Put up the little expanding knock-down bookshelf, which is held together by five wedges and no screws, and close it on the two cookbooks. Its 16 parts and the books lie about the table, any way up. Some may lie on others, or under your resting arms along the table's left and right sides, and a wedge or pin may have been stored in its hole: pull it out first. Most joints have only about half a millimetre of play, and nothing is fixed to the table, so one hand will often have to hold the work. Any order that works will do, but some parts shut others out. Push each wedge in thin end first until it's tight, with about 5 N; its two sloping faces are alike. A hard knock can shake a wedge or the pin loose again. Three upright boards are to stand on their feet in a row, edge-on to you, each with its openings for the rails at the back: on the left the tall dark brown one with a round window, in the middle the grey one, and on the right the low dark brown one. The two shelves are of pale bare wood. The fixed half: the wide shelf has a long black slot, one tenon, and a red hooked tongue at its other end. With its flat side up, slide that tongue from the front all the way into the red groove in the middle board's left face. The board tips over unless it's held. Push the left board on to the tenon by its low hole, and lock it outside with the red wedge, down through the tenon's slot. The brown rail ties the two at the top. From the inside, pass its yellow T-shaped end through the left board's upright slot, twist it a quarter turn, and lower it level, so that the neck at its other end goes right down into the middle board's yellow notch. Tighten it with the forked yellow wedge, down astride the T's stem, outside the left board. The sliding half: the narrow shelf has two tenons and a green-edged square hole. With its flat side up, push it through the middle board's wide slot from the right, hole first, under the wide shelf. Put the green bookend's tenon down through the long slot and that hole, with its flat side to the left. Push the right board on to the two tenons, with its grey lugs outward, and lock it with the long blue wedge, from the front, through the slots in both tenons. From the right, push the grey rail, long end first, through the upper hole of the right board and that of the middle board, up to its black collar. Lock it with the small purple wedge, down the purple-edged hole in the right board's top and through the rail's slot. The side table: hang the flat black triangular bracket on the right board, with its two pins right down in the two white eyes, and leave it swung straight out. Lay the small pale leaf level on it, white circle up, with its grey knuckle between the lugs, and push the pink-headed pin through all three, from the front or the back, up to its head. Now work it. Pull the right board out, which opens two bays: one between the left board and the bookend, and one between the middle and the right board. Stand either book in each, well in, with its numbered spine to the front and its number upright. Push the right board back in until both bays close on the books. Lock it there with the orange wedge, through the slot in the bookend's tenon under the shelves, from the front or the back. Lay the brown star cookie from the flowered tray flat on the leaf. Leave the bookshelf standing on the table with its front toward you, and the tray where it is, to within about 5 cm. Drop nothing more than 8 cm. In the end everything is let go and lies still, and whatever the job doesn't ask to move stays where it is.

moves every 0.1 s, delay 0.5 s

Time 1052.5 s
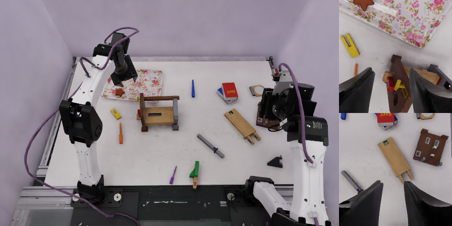C559 R586668359499561580600500501030 L454695407496589545590484540052

L482532472490492500500
L486519478494494500500
L489513481496495500500
L491511481497496500500
